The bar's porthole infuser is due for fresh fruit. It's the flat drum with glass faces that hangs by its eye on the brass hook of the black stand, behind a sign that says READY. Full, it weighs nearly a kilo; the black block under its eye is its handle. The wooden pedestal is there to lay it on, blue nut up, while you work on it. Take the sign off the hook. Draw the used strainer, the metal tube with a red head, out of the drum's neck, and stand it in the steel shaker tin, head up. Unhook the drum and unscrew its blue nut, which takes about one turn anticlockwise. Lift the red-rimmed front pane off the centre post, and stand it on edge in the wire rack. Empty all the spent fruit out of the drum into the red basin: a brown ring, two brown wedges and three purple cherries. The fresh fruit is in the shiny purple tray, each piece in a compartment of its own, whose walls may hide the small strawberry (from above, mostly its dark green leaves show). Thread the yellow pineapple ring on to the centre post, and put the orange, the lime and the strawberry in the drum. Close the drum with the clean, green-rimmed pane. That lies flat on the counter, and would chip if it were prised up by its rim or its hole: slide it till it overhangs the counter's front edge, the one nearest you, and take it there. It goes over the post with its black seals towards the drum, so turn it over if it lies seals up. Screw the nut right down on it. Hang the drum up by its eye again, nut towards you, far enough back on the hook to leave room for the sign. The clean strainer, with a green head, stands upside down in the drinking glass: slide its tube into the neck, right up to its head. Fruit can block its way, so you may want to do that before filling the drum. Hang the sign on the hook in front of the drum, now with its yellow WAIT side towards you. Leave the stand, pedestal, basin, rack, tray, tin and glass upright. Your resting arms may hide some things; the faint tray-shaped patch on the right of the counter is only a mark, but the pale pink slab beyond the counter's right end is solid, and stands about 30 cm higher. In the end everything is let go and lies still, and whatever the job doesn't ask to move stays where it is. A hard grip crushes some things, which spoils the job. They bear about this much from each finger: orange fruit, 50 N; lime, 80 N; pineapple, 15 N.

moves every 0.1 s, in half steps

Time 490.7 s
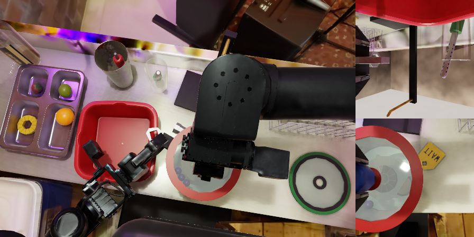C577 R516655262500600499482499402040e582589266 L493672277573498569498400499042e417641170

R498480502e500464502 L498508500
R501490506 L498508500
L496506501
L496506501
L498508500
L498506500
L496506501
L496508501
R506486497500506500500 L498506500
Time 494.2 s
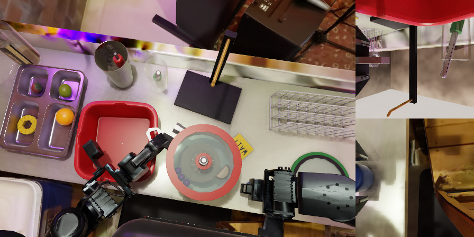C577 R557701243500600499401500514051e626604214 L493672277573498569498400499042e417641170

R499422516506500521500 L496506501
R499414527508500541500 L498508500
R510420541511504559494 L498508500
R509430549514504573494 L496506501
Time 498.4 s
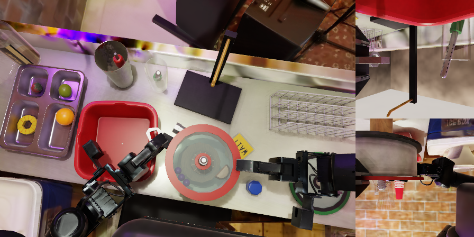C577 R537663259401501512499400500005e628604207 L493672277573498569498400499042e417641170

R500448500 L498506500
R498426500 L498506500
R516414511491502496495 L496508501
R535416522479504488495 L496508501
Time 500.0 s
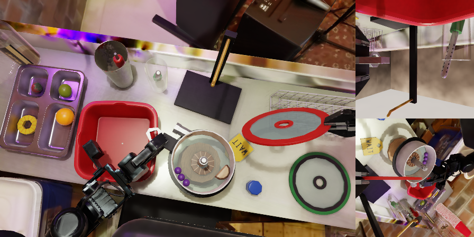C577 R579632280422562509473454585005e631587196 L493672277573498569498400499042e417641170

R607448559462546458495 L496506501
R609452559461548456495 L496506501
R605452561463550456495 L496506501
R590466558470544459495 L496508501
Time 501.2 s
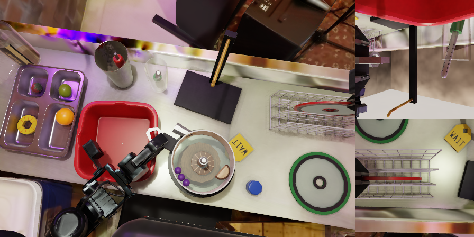C577 R607658295491599511513490599005e630589207 L493672277573498569498400499042e417641170

R487536494505500495495 L496506501
R489516498504498497515 L496506501
R495504497500498500515 L496506501
R498498500500500500512 L496506501
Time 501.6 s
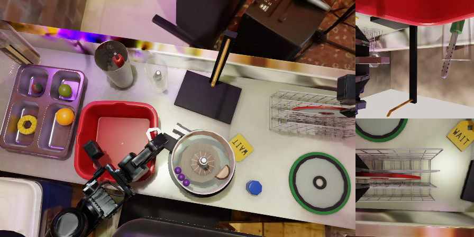C577 R606661295493599512512488599017e630590207 L493672277573498569498400499042e417641170

R496498501 L496506501
R496496501 L496506501
R494496501 L496506501
R496496503 L496506501
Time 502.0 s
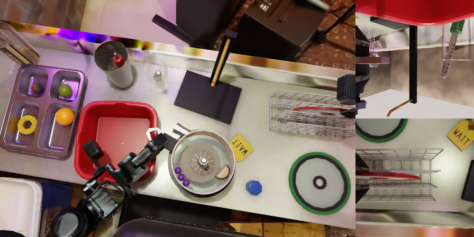C577 R607661294493599512513489599019e630590207 L493672277573498569498400499042e417641170

R498466498 L496506501
R499434494 L496506501
R462424491505502515505 L496506501
R420432485503504528505 L496506501
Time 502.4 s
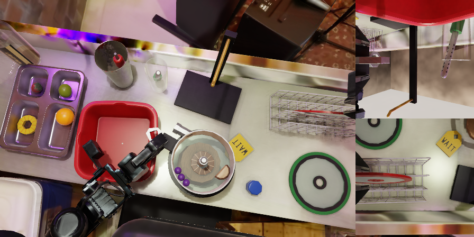C577 R601652291486598511515491599022e630588205 L493672277573498569498400499042e417641170

R393448482500504535510 L496506501
R377456483501506538508 L496508501
R376462481501506538511 L496506501
R376464479501504538507e499512504 L496506501
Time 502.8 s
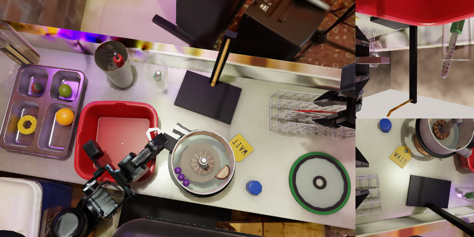C577 R576643287459590512522497597034e630587205 L493672277573498569498400499042e417641170

R407474483499504529507e499514504 L496506501
R436488486497502519500 L496506501
R470494493500500510500 L496506501
R489494498 L496506501
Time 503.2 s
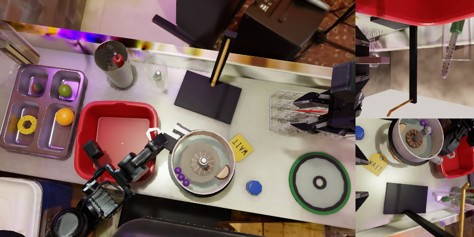C577 R565641285448585511524501597039e630589205 L493672277573498569498400499042e417641170

R498496500 L496506501
R498496500 L496506501
R498496500 L496506501
R498496500 L496506501
R498496500 L496506501
R498496500 L496506501
L496506501
L496506501
L496506501
L496506501
L496490501
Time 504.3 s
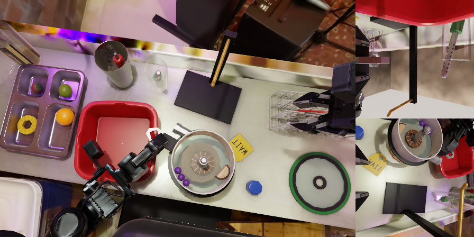C577 R565641285448585512523501597039e630589205 L493672277573498569498400499042e416640170

L498472500
L490448502503498504490
L487426505507498505490e458474496
L452408513519494523490e438454494
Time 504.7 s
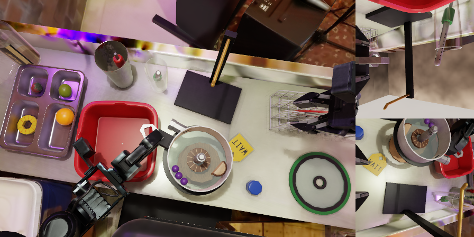C577 R565641285448585512523501597039e630589205 L489663278571503571507400497042e411635168

L421398515528494539490
L408396518531492545490
L410400517534494549490
L423422511537502554490
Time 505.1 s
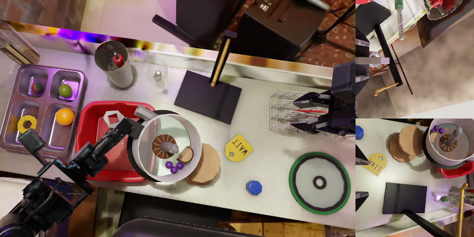C577 R565641285448585512523501597039e630589205 L470645282565511575541412477042e399622166

L436440506540510560490
L453464499541520565490
L464478495544526571490
L471488489544528571490e483460497
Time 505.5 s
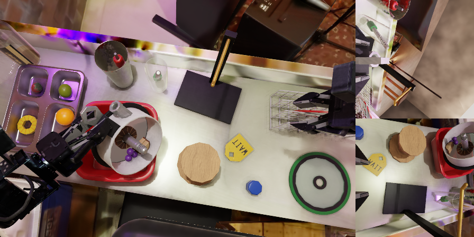C577 R565641285448585512523501597039e630589205 L460640282567523570571454446042e392611166

L479492486544528569490
L501510475544520561490
L523526463545518553490
L547544446543516543490
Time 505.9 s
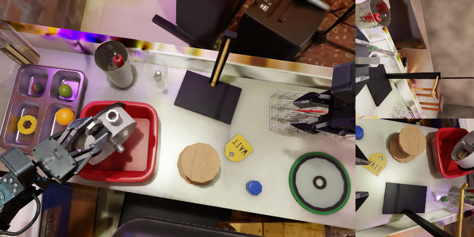C577 R565641285448585512523501597039e630589205 L459645277564531570570513430042e393605162

L554552443544514538490
L554558441542510537490
L551554446540510537490
L544550455539506535490
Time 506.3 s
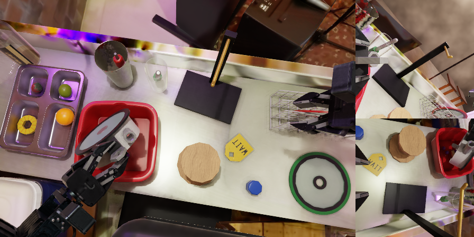C577 R565641285448585512523501597039e630589205 L468657267560527575553557437042e395605160

L540546462541502533490
L534538467535502526490
L530532474528502521490
L518514488516500511490e530516484
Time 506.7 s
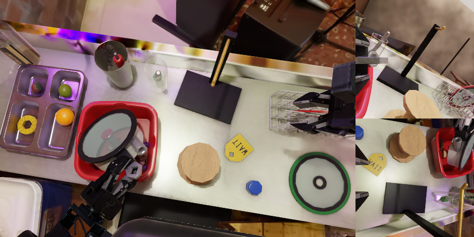C577 R565641285448585512523501597039e630589205 L473665261557521580538579453042e400609158

L508500499e518508488
L503492504
L503492504
L503492504
L503492504
L503492504
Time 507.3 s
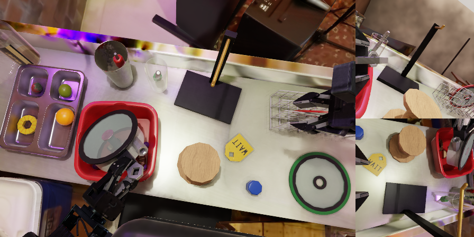C577 R565641285448585512523501597039e630589205 L474666260556520580538580453042e402610156

L503494504
L502494502
hold
hold
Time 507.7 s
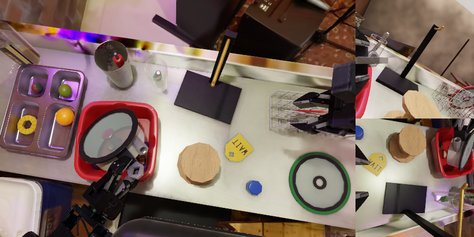C577 R565641285448585512523501597039e630589205 L474665261556519581539580454042e401609157

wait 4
L492482510488500488490
L485464519477498476490
L474434535464498462490
L464414546449498449490
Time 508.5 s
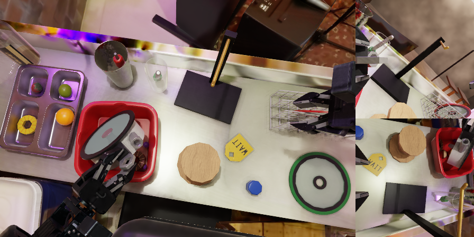C577 R565641285448585512523501597039e630589205 L470656266560524577557555438042e398606158

L459412551449494447490
L457420551447492445490
R479500498502504502500 L457428553449490445490
R459498498505508503500 L456430555451488444490e500536512
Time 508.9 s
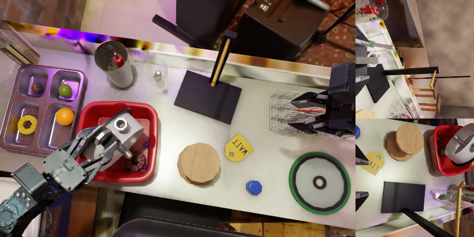C577 R562641285448584515526499596039e630589206 L462643275565528571573502432042e396605159

R419498491509514506500 L471444548452484438490e498550521
R388498487514522510500 L485458541450480430490
R372496480514520510500 L508488529451474424490
R377496483512520510500 L524516518455470423490
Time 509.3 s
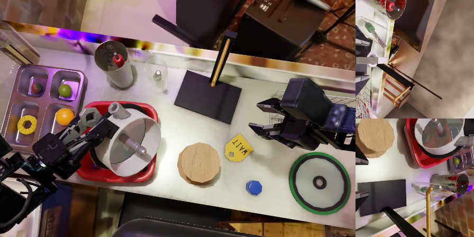C577 R540640283446578533544492590039e628592214 L461638282565520573569444454042e397613162

R422498488507508507500e480542553 L521518504476484458490
R426500488507508505500e472550556 L523518502478484457490
R444502492505510505500 L515514501483488467490
R415500482506510509500 L526522499478486457490
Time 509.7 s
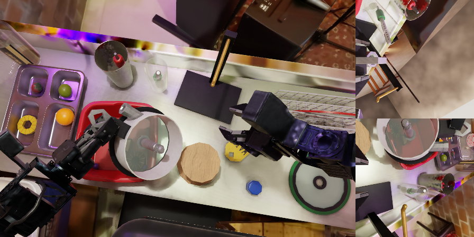C577 R527639282447574542552489585039e622601226 L465642282561515578554420473042e404620160

R396502497510524510500 L543540492471480444490
R371508494508522511500e415574600 L563556480470480439490
R388522521502524510500 L577572465477484445490e555518481
R405530545496524511500 L587582455484488450490e545516491
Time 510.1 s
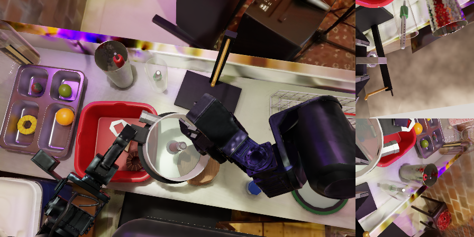C577 R506641287453567557569488571039e608613242 L476654278553506585522403493042e418625156

R429542575491528508500 L590588448484496456490
R440548593487530509500 L581582456487494462490
R451550605487534507496 L545556477494496479490
R455550604489534506500 L519536490497500493490e474520523
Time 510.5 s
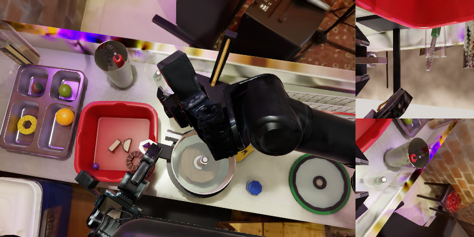C577 R495649307464569563585497553038e592620251 L488669271550502586502400501042e426629155

R462538577491524504495e429530522 L502524500e453520531
R472528548493514503500e448522514 L511526496
R484512521496506503500 L509516496
R495506505 L505512495e487504509
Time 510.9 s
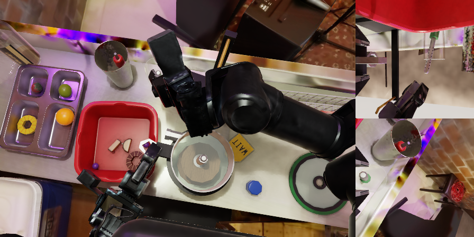C577 R491654316468571563589500545034e583624254 L488671271550500586501400500042e421631159

L503510495e487502507
L505510495
L503510495
L503510495
L503510493
L503510493
L503510495
L503510495
L503510493
L503510493
L503510495
L503510495
L503510493
L503510493
L503510495
L503510495
L503510493
L503510493
L503510495
L503510495
L503510493
L503510493
L503510495
R498510500488496488500 L503510495498502500514
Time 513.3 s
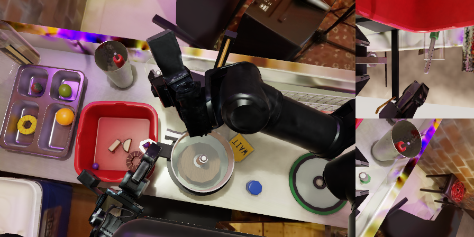C577 R491655316469573561589500545034e581623255 L488671272550500586501400500042e419631160

R494522501475494476500 L503510493498502500505
R490524514474492470494 L498510490491502506510e467494510
R487532519471490467494 L494508489486500511505e459486508
R490530522484494479494 L488500470491502506505
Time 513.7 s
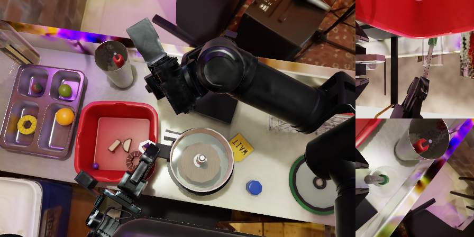C577 R489662317481588543585493552028e570615263 L487672270550508586506400506052e415629160

R491524526499498494500e477472517 L481496453496502501500
R497528517e495486507 L477502452
R501524518 L480502457
R500512510500502498492 L489504474e479478498
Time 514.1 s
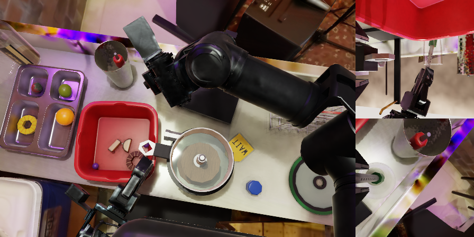C577 R488668320483589542585492552025e567612265 L483671263550509586506400507054e411622157

R498502502500500500492 L498506488e485492505
R500498502500500500485 L503504493
R502498500500500500487 L501504496
R502498502502500500490 L502504498
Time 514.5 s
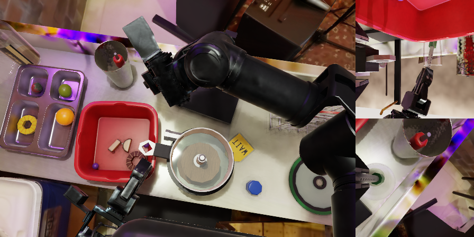C577 R487668320482589542585492552015e567612265 L482671262550509586506400507054e409621157

R502498502502500500494 L502504498
R502498502500500500494 L502504498
R502498502500502500494 L501504496
R502500502 L501504496
